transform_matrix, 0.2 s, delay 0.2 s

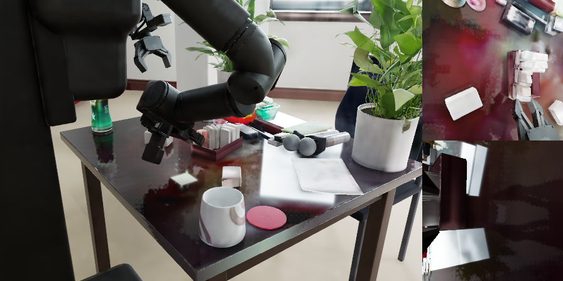R 263 11 56, 73 23 -64, -31 95 -2, 39. L 288 272 213, 11 -41 -90, -96 -28 1, 106. Camera -310 -865 475, 54 75 -37, 81 -59 0
right matrix: -0.607 -0.312 0.731 0.263 -0.212 0.950 0.229 0.011 -0.766 -0.016 -0.642 0.056; gripper: 0.039
left matrix: 0.254 -0.960 0.113 0.288 -0.868 -0.278 -0.410 0.272 0.425 0.006 -0.905 0.213; gripper: 0.106

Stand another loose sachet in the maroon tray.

right matrix: -0.643 -0.310 0.700 0.261 -0.191 0.950 0.246 0.015 -0.742 0.025 -0.670 0.088; gripper: 0.038
left matrix: 0.255 -0.960 0.113 0.288 -0.868 -0.279 -0.411 0.272 0.426 0.006 -0.905 0.213; gripper: 0.107
